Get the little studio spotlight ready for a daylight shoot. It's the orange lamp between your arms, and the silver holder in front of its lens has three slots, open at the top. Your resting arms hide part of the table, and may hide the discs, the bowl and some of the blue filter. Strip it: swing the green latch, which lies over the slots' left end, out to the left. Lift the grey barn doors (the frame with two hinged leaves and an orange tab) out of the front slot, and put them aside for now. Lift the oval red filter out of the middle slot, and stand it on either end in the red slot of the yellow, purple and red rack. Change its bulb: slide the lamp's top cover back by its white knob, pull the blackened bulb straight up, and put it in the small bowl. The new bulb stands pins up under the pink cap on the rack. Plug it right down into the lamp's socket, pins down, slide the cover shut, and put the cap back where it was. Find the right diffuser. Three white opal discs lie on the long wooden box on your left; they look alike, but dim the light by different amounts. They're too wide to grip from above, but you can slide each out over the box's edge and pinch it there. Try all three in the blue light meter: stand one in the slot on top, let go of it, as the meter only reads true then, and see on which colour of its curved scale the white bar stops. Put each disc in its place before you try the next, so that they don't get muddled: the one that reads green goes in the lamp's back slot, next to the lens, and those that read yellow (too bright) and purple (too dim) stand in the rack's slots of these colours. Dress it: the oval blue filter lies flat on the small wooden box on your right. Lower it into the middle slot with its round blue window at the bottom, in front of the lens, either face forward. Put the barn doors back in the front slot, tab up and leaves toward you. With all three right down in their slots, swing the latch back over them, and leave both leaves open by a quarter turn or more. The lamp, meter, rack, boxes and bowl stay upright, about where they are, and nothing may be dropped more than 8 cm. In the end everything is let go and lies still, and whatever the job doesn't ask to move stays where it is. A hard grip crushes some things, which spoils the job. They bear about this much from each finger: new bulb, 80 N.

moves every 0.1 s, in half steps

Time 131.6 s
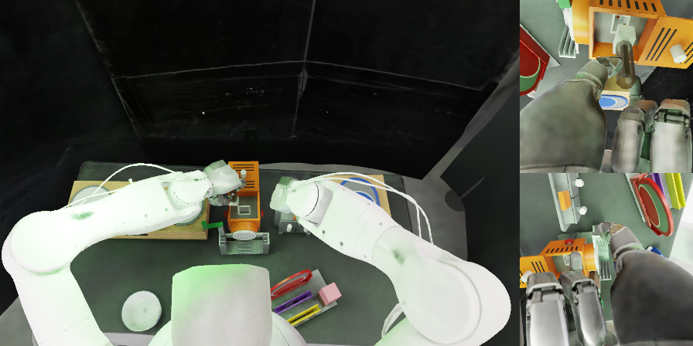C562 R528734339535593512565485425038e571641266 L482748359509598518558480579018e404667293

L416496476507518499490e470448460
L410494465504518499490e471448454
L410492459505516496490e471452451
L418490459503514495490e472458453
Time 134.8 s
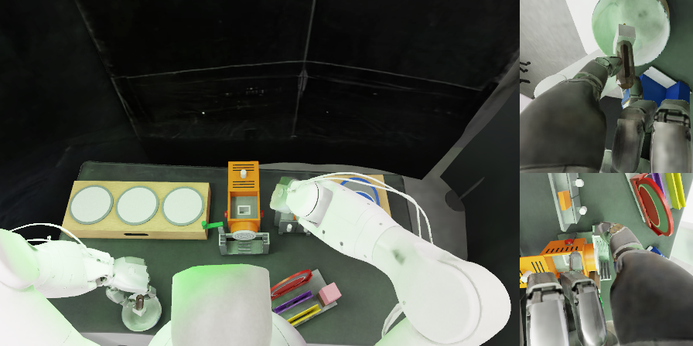C562 R528734339535593512565485425038e571641266 L421773290493597477586518548018e397649277

L500518500
L500516500
L500514497
L500514497e483514498
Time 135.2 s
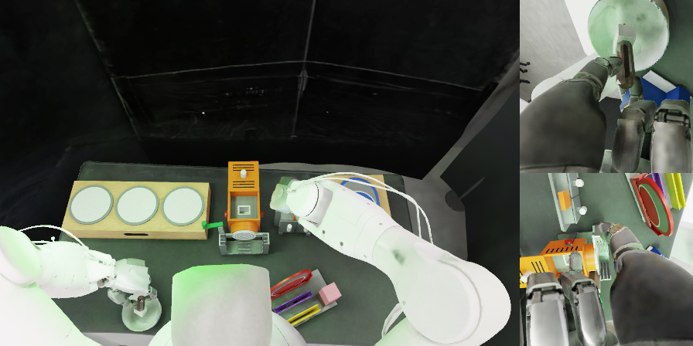C562 R528734339535593512565485425038e571641266 L421777290493597477586518548018e396652279

L500512500e482514497
L500512500
L500510500
L500510500
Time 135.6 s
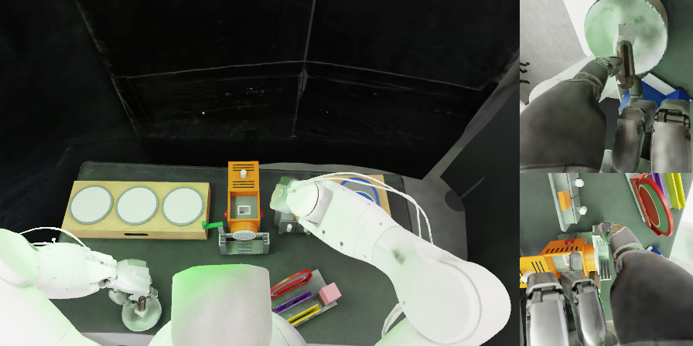C562 R528734339535593512565485425038e571641266 L421779291493597477586518548018e394654279

L500508500
L500506497
L499506498
L500508500e487510497
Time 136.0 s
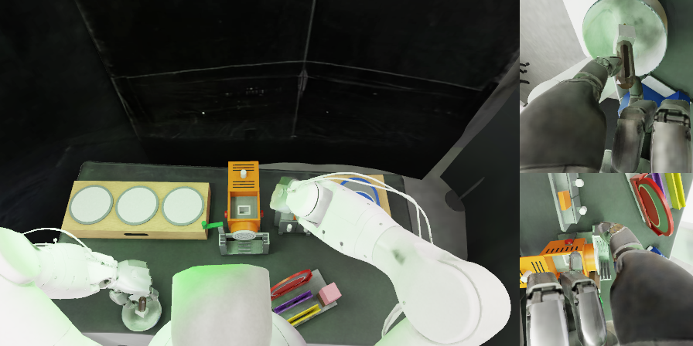C562 R528734339535593512565485425038e571641266 L421780290493597477586518548018e394655280

L500508500e486510496
L500508497
L500508497
L500508500
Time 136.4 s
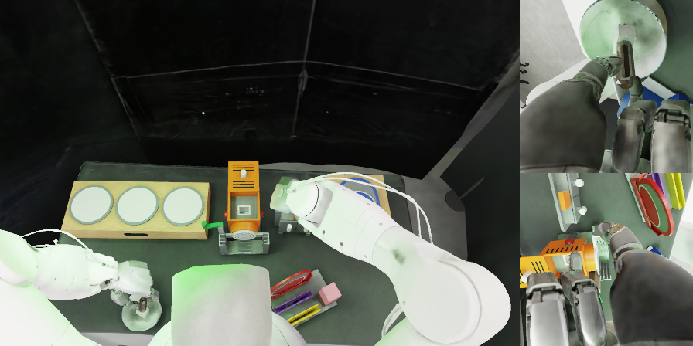C562 R528734339535593512565485425038e571641266 L421782290493597477586518548018e392657280

L500508500
L499508498
L499506498
hold
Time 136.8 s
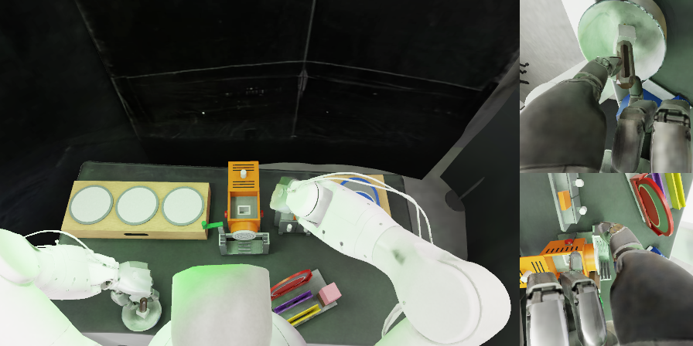C562 R528734339535593512565485425038e571641266 L421783290493597477586518548018e392659280

hold
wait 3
L500502500500500500521
L500502500500500500521
L500500500500500500517
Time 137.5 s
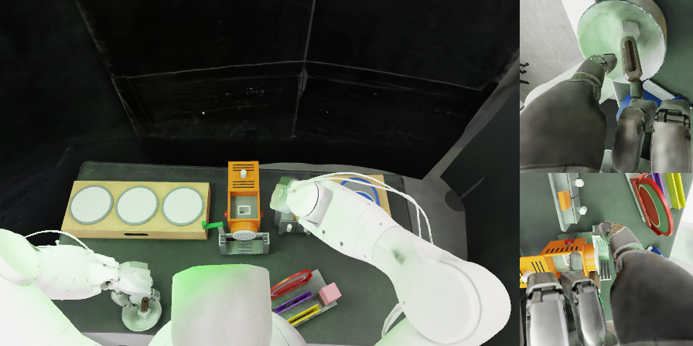C562 R528734339535593512565485425038e571641266 L421783290493597477586518548032e392659280

hold
hold
hold
hold
